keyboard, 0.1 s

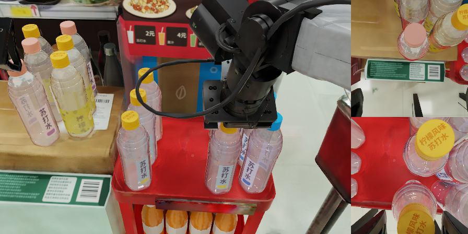R 94 357 358, 0 91 40, 100 -1 1, 52. L -282 245 362, 0 88 47, 100 -1 2, 98. Camera 551, 1 70 72, 100 -1 0

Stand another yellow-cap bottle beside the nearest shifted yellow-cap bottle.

-
